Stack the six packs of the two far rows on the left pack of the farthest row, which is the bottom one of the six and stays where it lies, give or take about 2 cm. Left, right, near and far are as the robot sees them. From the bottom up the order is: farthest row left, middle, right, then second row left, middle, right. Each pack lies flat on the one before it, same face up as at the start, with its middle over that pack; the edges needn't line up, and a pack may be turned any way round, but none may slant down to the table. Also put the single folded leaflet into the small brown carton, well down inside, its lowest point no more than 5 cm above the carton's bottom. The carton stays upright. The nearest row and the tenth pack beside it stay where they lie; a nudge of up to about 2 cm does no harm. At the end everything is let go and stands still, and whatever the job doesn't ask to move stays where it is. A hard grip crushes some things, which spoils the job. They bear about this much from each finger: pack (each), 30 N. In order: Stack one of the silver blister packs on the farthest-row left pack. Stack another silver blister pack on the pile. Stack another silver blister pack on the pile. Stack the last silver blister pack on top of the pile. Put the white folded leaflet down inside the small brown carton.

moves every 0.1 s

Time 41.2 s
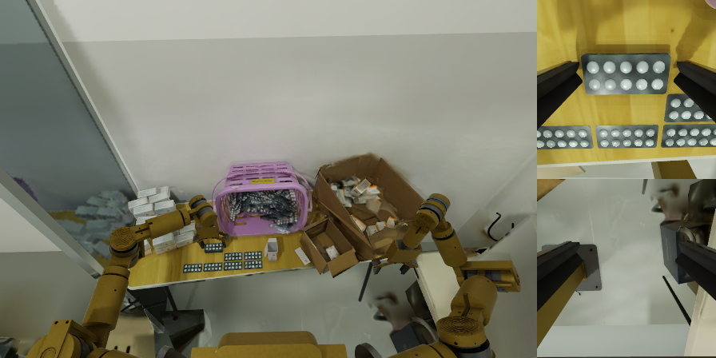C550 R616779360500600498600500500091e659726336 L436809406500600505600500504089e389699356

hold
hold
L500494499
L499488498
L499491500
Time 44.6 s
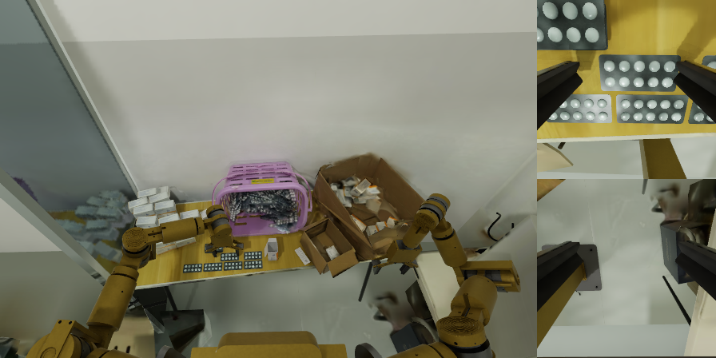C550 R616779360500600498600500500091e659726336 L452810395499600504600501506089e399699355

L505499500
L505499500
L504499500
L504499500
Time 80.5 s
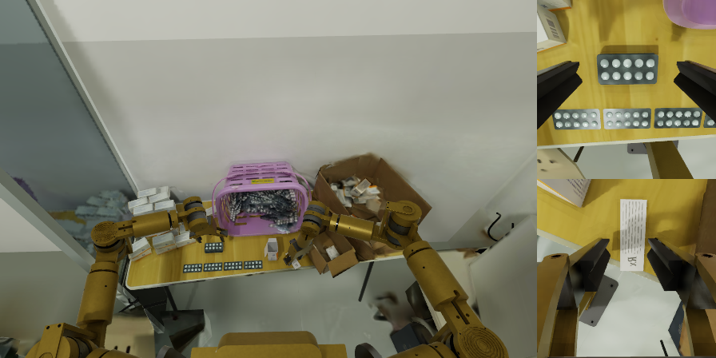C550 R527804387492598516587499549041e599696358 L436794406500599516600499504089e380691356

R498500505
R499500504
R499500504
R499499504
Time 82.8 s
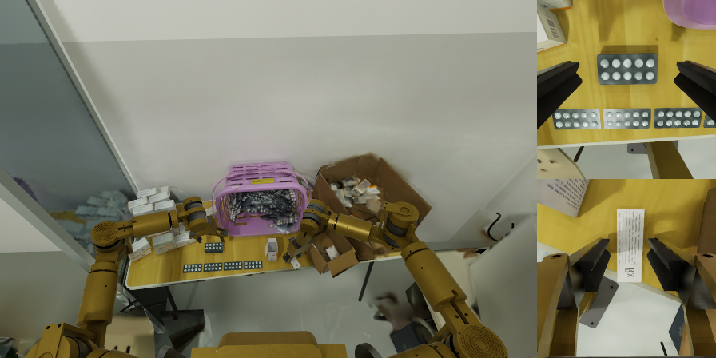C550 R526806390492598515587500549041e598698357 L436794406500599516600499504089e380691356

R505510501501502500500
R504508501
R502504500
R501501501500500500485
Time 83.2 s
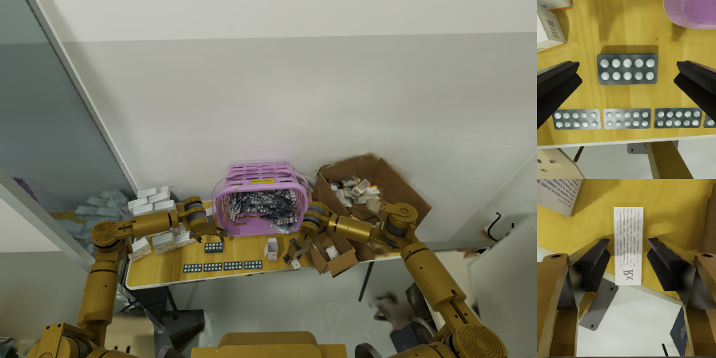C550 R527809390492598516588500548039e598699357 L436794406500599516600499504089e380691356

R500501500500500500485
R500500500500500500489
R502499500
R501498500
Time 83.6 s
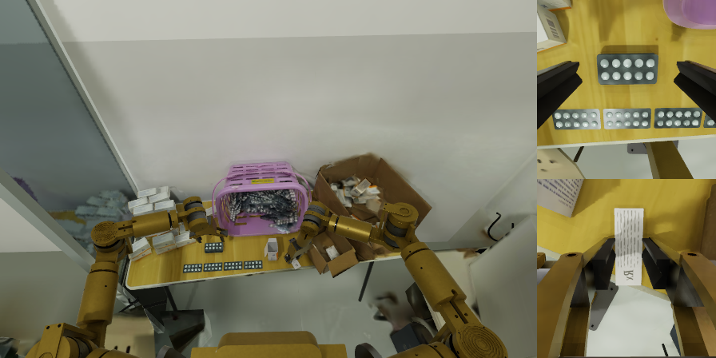C550 R527808390492598516588500548028e598699357 L436794406500599516600499504089e380691356

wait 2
R500494500
R500488499
R499485500
R499485500
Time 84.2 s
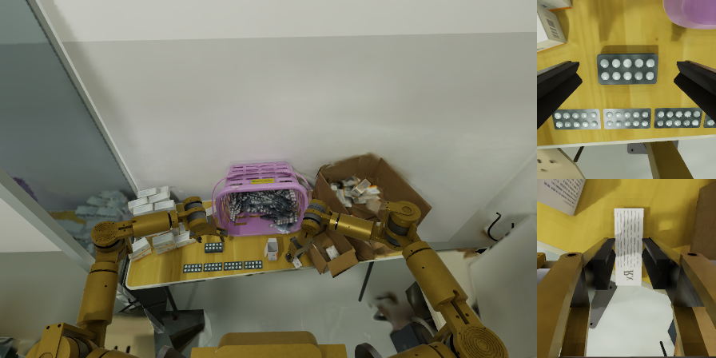C550 R528804389493598516588499548028e599697358 L436794406500599516600499504089e380691356

R499485500
R498485500
R498489500
R499489501
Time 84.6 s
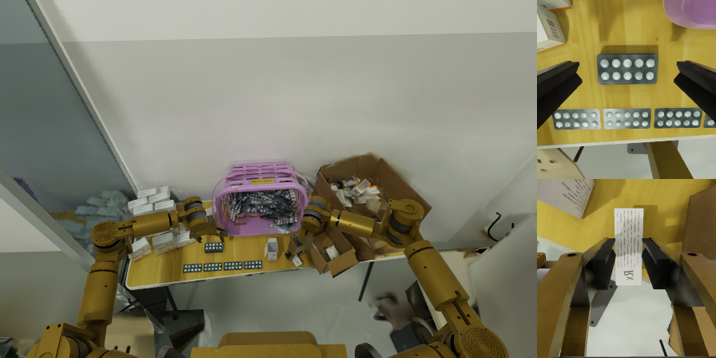C550 R527799389493598516588499548028e599694358 L436794406500599516600499504089e380691356

R500486501
R500484501
R499485501
R499485501
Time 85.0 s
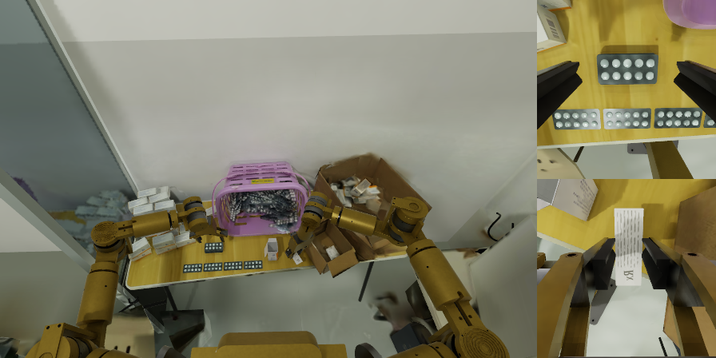C550 R527793389493598516588499548028e599691358 L436794406500599516600499504089e380691356

R499485501
R500491501
R500497501
hold
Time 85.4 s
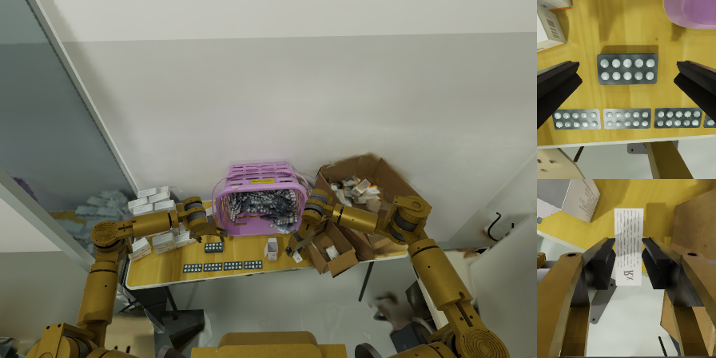C550 R527790389492598516588499548028e600689358 L436794406500599516600499504089e380691356

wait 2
R502494501500502500500
R506489502500504500500
R507487503500505500500
R507487503500506500500
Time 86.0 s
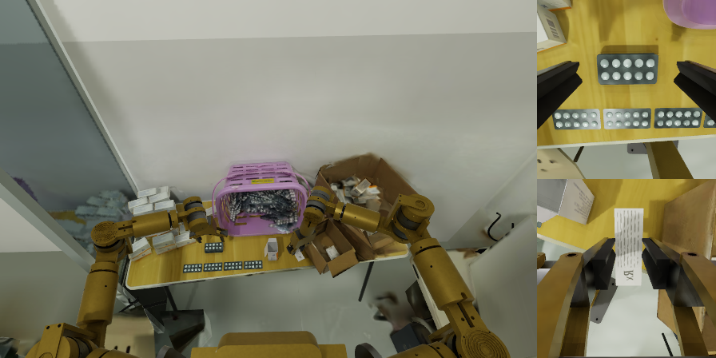C550 R530787390494598517591499542028e601686358 L436794406500599516600499504089e380691356

R505490502500504501500
R505490502500504501500
R507489503500505500500
R507487504500505500500
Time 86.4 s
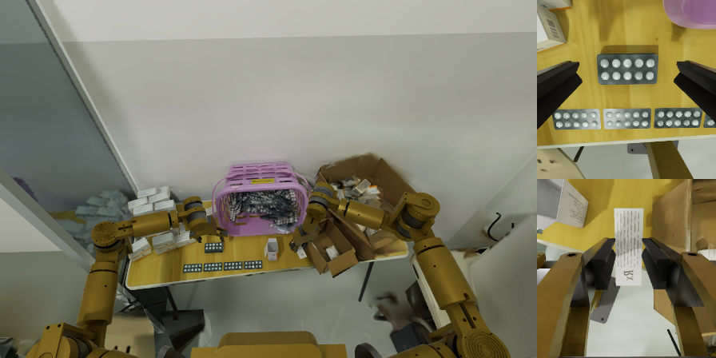C550 R532782391494598517593499536028e603684358 L436794406500599516600499504089e380691356

R507487503500505500500
R506490503500504500500
R508493503500506500500
R512495504500508500500
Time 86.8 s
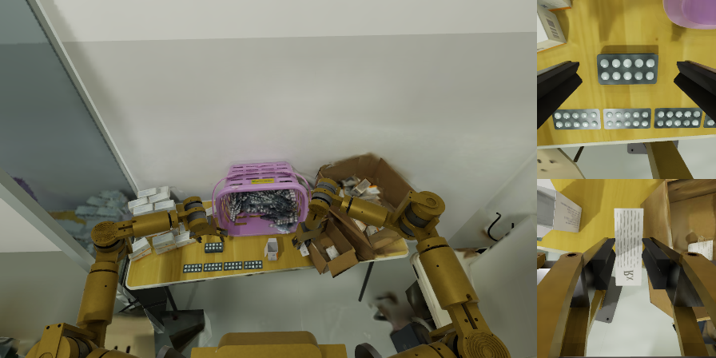C550 R535779392496598517596499528028e604682358 L436794406500599516600499504089e380691356

R513495505500508500500
R511496504500507500500
R511495504501508500500
R513495504501509500500
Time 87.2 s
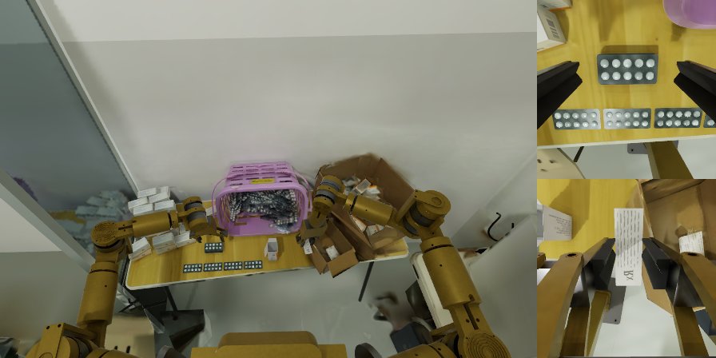C550 R540777393497598518599500516028e607680358 L436794406500599516600499504089e380691356

R513495505500508500500
R510496504500507500500
R511498504500507500500
R513499505500508500500
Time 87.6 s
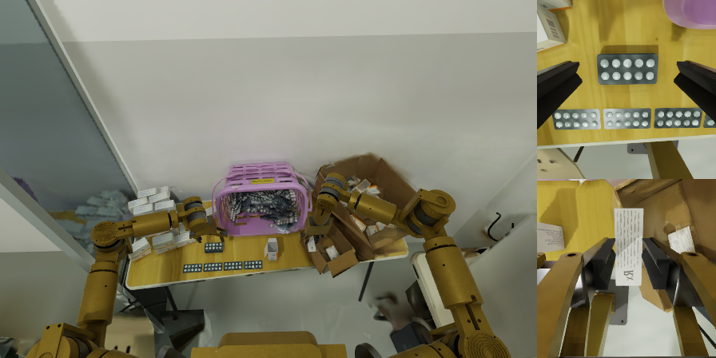C550 R545775395499598518600500505028e609680358 L436794406500599516600499504089e380691356

R514499506500509500500
R511500505500508500500
R512500505500508500500
R513500505500510500500
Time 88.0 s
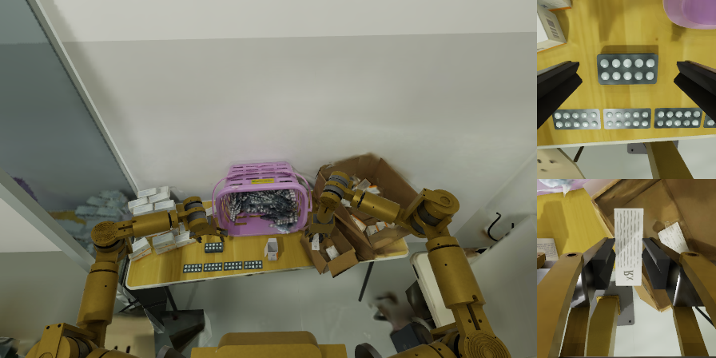C550 R550775397501598517600500492028e612679358 L436794406500599516600499504089e380691356

R514500505500510500500
R511500504500507499500
R511499504500508499500
R513500505500509500500
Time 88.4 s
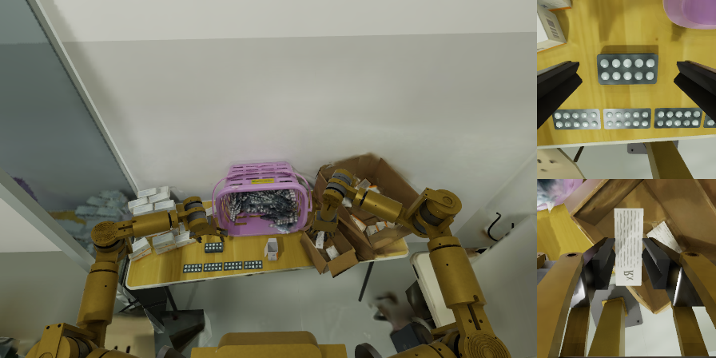C550 R555775398504598517598499479028e613679358 L436794406500599516600499504089e380691356

R514500505500510500500
R511500504500508500500
R508504503
R509509503
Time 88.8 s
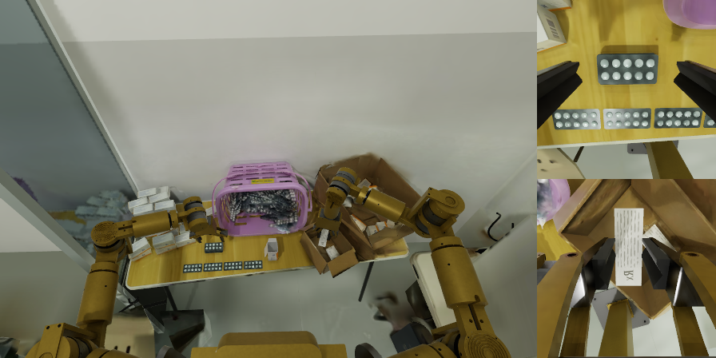C550 R559776400506598517596500470028e615679358 L436794406500599516600499504089e380691356

R510511503
R508509502
R509509502
R510510503
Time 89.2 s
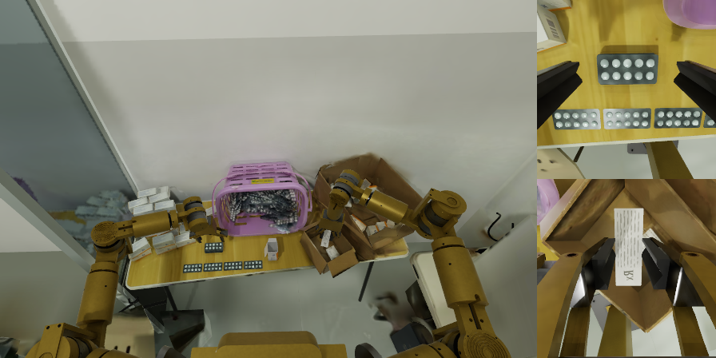C550 R562780402506598517595500470029e618681358 L436794406500599516600499504089e380691356

R511511503
R509509502
R505511501
R501513500
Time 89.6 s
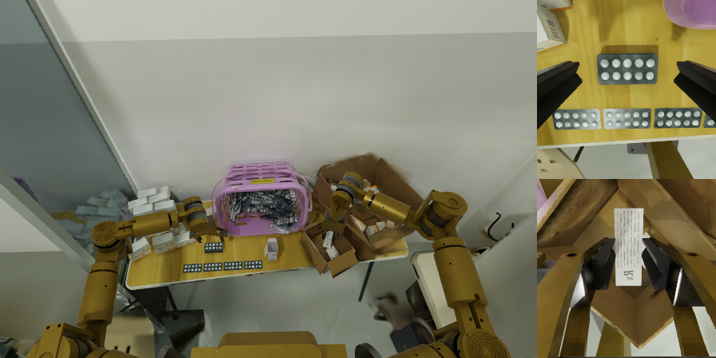C550 R565784403506598517595500470029e620684358 L436794406500599516600499504089e380691356

R500515499
R500515499
R500515499
R500514499
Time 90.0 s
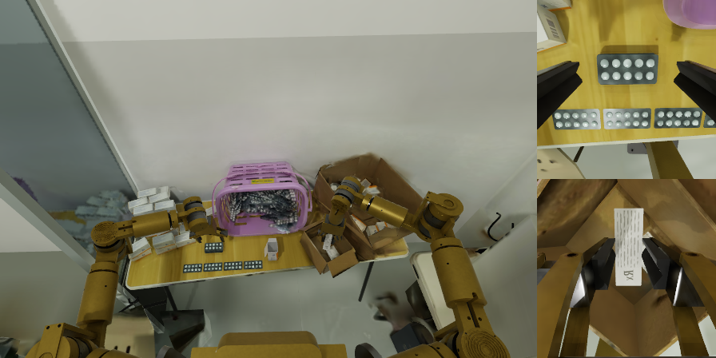C550 R565790403506598517596500470029e620687358 L436794406500599516600499504089e380691356

R500515499
R500515499
R500515499
R500515500
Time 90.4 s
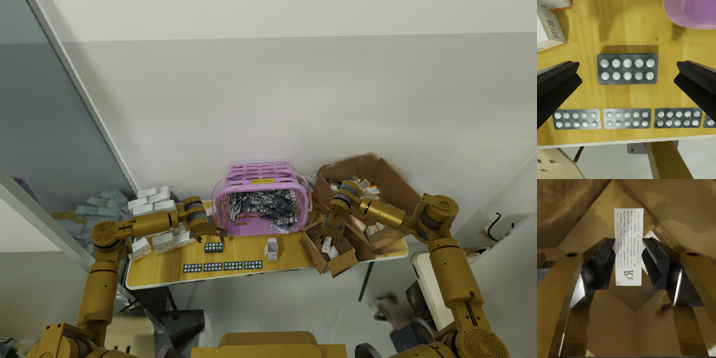C550 R565796403506598517595500470029e620690359 L436794406500599516600499504089e380691356

R500516499
R500515499
R500512499
R500510499
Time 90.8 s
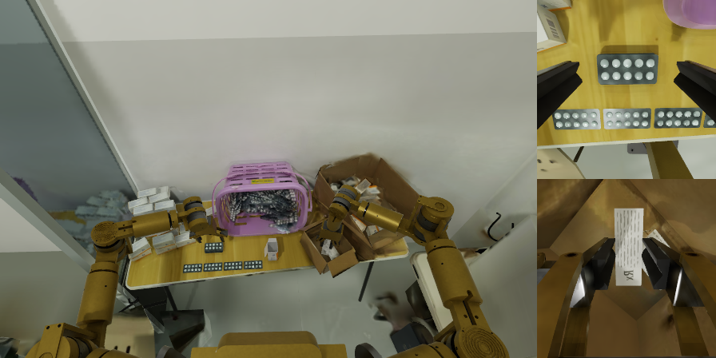C550 R565801403506598517595500470029e619693359 L436794406500599516600499504089e380691356

R501505499500500500510
R501502499500500500510
R501500501500500500507
R500500500
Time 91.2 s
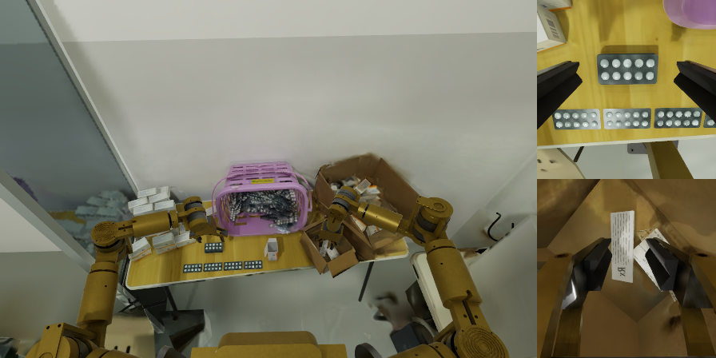C550 R565802403506598517595500470037e619693359 L436794406500599516600499504089e380691356

hold
hold
hold
R500494500
R500488499
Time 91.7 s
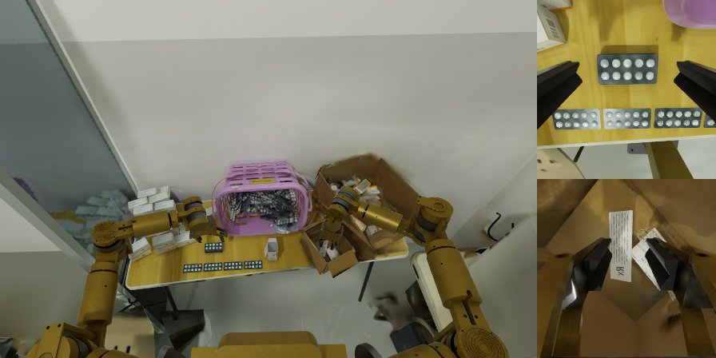C550 R565801402506598517596499471037e619693359 L436794406500599516600499504089e380691356

R500485500
R499485501
R499485501
R499489500
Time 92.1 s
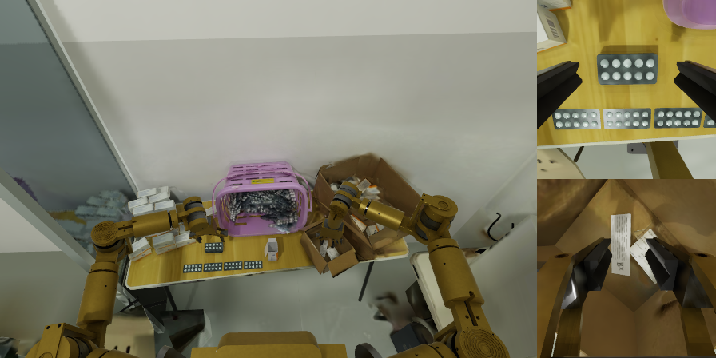C550 R565795402506598517596499471037e620690359 L436794406500599516600499504089e380691356

R500489500
R500487500
R500485501
R500484501
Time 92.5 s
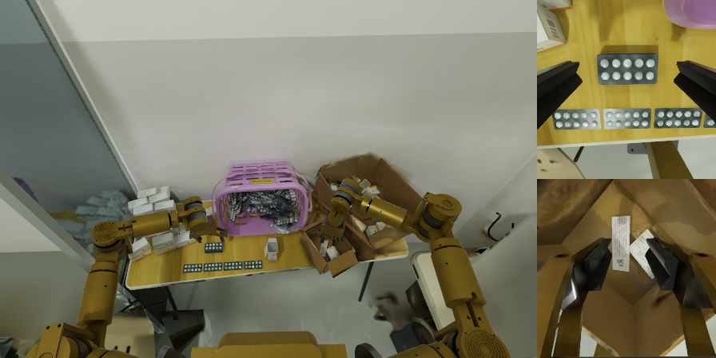C550 R565790402506598517596499470037e620687358 L436794406500599516600499504089e380691356

R499484501
R499491501
R500491501
R500487500
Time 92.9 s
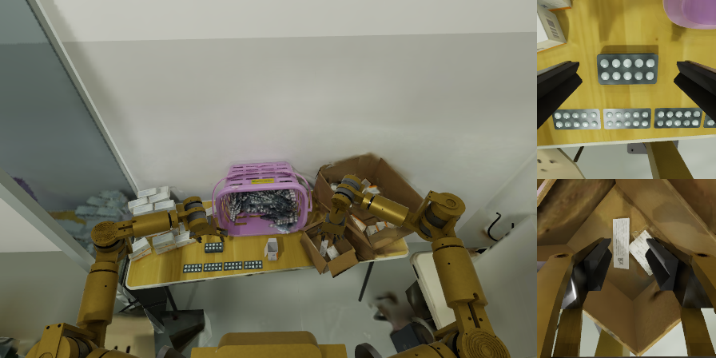C550 R565786402506598517595499470037e620685358 L436794406500599516600499504089e380691356

R499484501
R499485501
R500485501
R500491501
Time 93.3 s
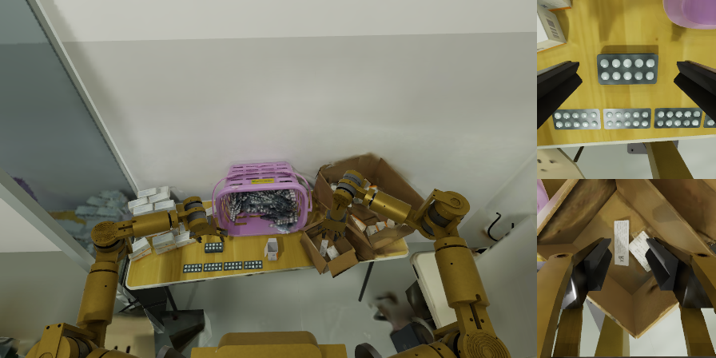C550 R565780402506598517595499470037e620682358 L436794406500599516600499504089e380691356

R500491501501500500540
R500487501500500500540
R500484501500500500540
R499491501500500500524
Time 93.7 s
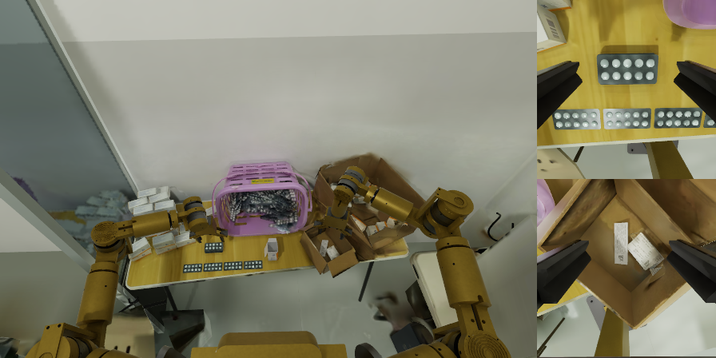C550 R566775402506598517595499470082e620680358 L436794406500599516600499504089e380691356

R499497501500500500512
hold
hold
hold
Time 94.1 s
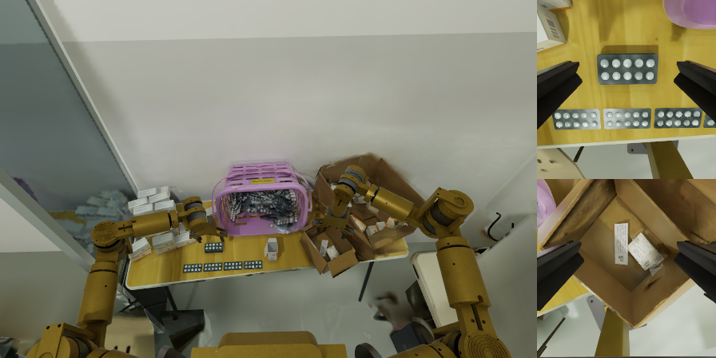C550 R566775402507598517595499470089e620679358 L436794406500599516600499504089e380691356

hold
hold
hold
hold
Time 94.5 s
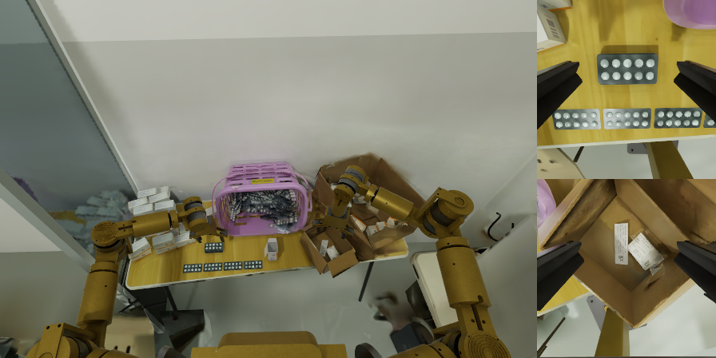C550 R566775402506598517595499470089e620679358 L436794406500599516600499504089e380691356

hold
hold
hold
hold
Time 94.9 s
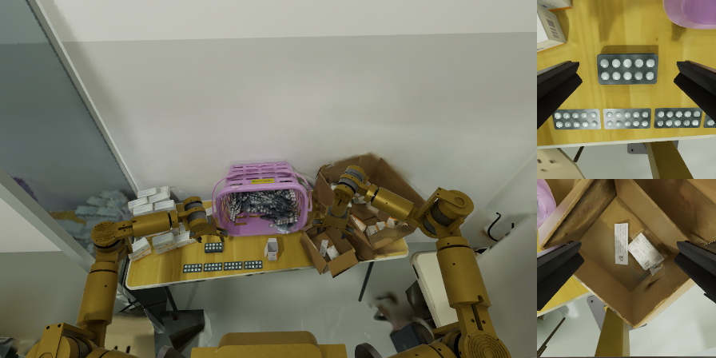C550 R566775402506598517595499470089e620679358 L436794406500599516600499504089e380691356

hold
hold
hold
hold
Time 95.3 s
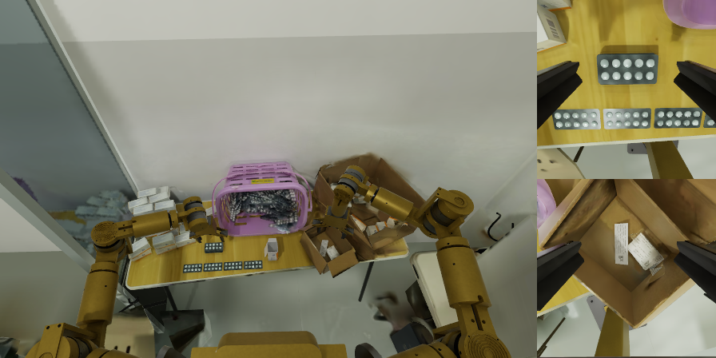C550 R566775402506598517595499470089e620679358 L436794406500599516600499504089e380691356

done
